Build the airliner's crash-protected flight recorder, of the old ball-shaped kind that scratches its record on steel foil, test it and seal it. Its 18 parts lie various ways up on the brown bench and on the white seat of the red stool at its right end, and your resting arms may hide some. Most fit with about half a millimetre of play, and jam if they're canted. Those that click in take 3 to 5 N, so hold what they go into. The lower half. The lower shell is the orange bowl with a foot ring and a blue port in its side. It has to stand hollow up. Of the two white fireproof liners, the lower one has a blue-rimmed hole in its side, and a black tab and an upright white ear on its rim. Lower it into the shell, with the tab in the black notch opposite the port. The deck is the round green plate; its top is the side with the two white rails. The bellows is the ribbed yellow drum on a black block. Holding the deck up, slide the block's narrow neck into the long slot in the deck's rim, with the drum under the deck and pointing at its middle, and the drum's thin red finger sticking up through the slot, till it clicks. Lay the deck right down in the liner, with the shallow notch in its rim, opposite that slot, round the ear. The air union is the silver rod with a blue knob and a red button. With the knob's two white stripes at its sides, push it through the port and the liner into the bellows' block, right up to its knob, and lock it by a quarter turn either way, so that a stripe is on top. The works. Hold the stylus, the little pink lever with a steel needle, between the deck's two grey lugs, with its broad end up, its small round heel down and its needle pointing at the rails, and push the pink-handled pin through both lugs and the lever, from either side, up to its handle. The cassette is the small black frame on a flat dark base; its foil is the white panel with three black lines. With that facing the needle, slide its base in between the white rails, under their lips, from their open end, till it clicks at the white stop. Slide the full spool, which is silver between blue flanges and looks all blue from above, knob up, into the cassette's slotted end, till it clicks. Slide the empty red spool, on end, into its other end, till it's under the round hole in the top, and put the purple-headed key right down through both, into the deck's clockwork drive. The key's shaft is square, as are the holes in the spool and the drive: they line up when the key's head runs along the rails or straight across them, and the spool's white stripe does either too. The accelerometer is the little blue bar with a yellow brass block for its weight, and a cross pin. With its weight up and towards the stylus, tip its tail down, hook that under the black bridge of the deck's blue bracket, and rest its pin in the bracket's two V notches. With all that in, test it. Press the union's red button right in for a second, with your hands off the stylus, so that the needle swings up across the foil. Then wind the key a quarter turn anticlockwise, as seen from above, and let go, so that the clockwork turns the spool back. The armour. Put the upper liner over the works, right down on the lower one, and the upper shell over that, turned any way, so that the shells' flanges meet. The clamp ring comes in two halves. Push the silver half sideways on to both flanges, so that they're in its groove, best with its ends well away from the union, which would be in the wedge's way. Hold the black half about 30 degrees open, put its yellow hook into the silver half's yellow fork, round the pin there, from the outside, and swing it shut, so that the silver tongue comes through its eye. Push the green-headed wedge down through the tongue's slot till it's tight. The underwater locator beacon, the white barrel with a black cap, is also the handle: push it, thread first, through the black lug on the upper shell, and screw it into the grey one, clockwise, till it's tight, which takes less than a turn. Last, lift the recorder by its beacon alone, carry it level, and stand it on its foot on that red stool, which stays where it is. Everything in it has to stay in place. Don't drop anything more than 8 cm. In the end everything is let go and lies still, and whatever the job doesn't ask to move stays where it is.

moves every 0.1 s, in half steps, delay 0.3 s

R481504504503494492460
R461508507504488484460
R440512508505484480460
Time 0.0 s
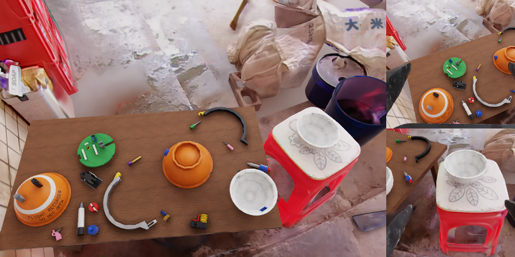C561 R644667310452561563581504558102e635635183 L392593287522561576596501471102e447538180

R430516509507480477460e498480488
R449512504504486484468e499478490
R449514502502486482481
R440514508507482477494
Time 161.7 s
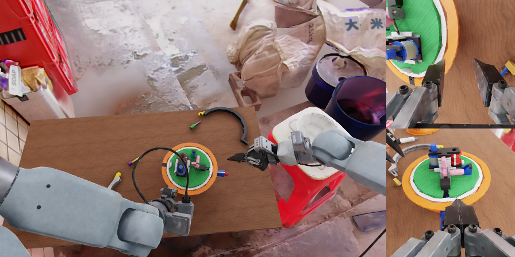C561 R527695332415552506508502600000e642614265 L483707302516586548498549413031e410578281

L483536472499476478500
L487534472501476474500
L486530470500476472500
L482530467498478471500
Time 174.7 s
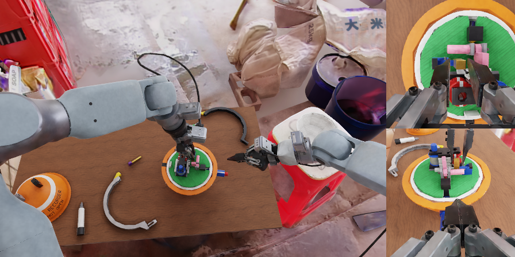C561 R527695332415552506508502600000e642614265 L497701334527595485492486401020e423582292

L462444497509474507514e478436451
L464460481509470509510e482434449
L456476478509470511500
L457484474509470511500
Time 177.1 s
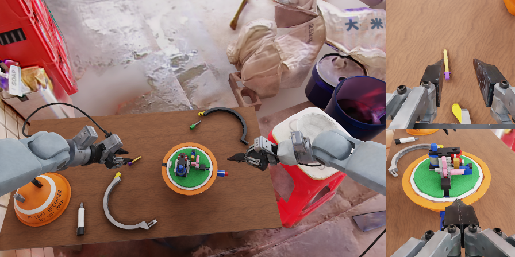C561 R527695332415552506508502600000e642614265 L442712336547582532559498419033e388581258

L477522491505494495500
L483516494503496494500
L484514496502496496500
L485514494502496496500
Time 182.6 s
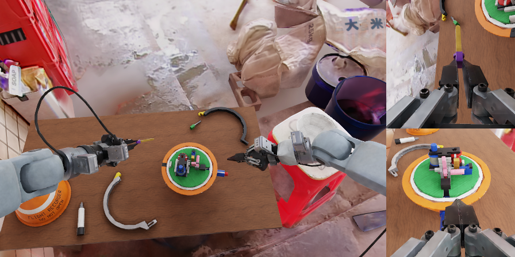C561 R527695332415552506508502600000e642614265 L455683340550564558508563423007e389567243

L514500498521520523494
L517502492520522521494
L517502496522522519494
L517502496522522519494
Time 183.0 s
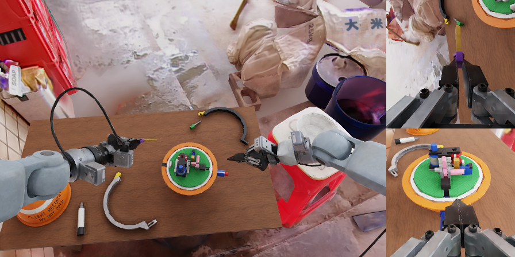C561 R527695332415552506508502600000e642614265 L457682340548564561485574434007e392564246

L515504496522522519494
L515502496522524517494
L515504496520524517494
L512502498520524517494
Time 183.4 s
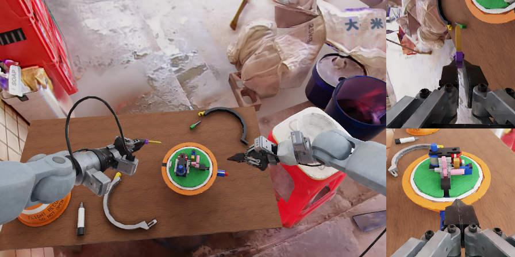C561 R527695332415552506508502600000e642614265 L460681341549560563464580453007e394563248

L512502500522524515494
L510502499522524515494
L510504497520526517494
L510502501520526517494
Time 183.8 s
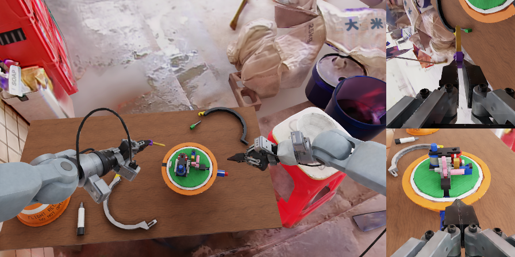C561 R527695332415552506508502600000e642614265 L463681341554556563447581474007e396563252

L510502501520526515494
L510502501520526515494
L508502501520526515494
L510500501518528514494
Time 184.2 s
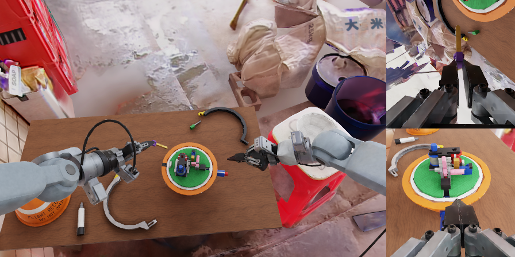C561 R527695332415552506508502600000e642614265 L467680341560553559435576499007e399562256

L508502501518528516494
L508500503518528516494
L510500501518530514494
L510498501518530514494
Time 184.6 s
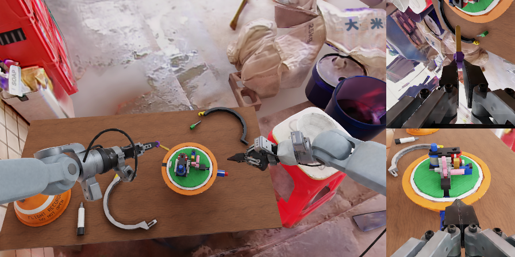C561 R527695332415552506508502600000e642614265 L469680342566552554429567523007e402562260

L510500501516528516494e533488524
L512498504516530516494e535488525
L512500502516530516494
L512500504518530514494
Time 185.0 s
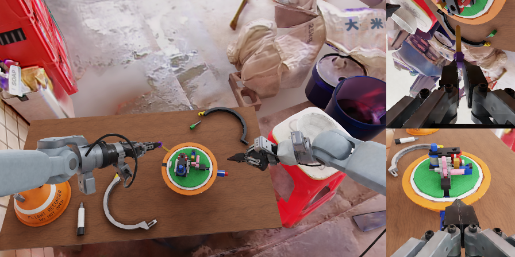C561 R527695332415552506508502600000e642614265 L472679342571554545430554546007e407560264

L516500500516532514494
L514500500514532514494
L518498502514532514494
L518500502514532514494
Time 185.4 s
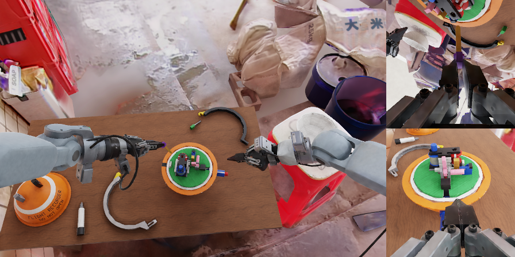C561 R527695332415552506508502600000e642614265 L476679342574558534438540567007e414558268

L520498501514532514494
L520498501514532514494
L522498501514532514494
L522500501512532514494
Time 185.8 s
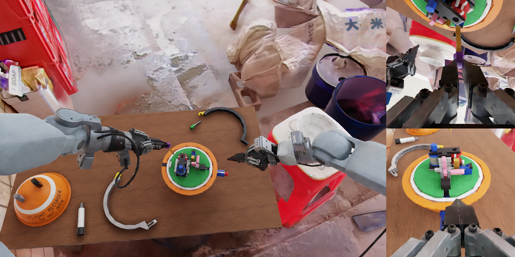C561 R527695332415552506508502600000e642614265 L481679341575563523452526584007e421557272

L522500499512534514494
L522498501514534514494
L522498501514532514494e513500508
L522498501512532514494e501504504
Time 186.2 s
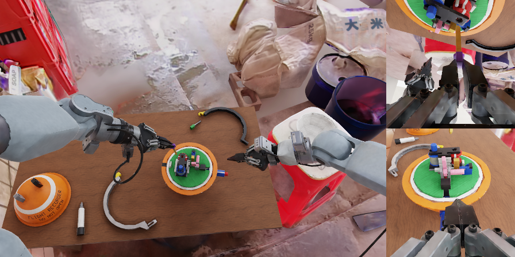C561 R527695332415552506508502600000e642614265 L486679340572569511472514595007e428556275

L524496503513530510494
L522498503513530510494
L512500500507518507494
L506504501502508502494e472514500
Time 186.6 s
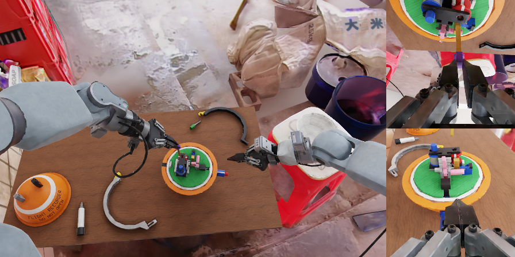C561 R527695332415552506508502600000e642614265 L491679340566575501495503600007e431556277

L502510500502504502494e458520501
L508508503502504500494
L508510499
L502514500502504500494
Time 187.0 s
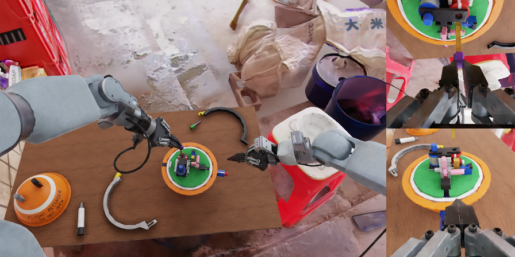C561 R527695332415552506508502600000e642614265 L492680340563578498503500600007e432557278

L502512500502504502494e483512504
L502506500e482510502
L506498503
hold
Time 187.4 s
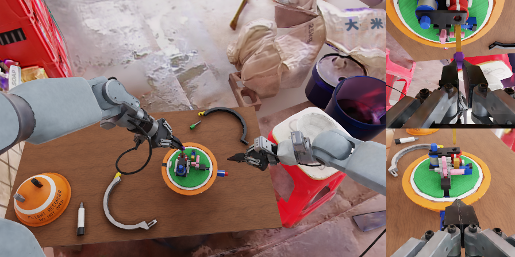C561 R527695332415552506508502600000e642614265 L493683339561579497506499600007e430559279

hold
hold
L496506499
L494514499502502498494
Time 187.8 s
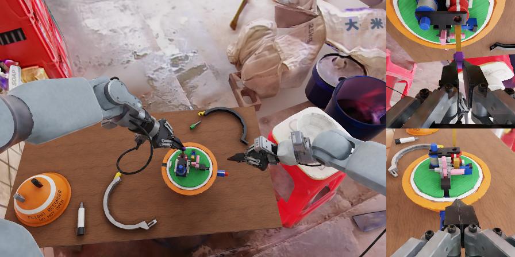C561 R527695332415552506508502600000e642614265 L494682339562579497507499600007e428560280

L496516499
L496514499
L498512500e485514504
L498512500e483514504
L502512500
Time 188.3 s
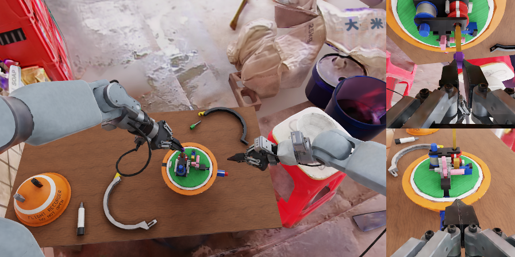C561 R527695332415552506508502600000e642614265 L493685339562578497507498600007e427561280

L502512500
L500508500
hold
hold
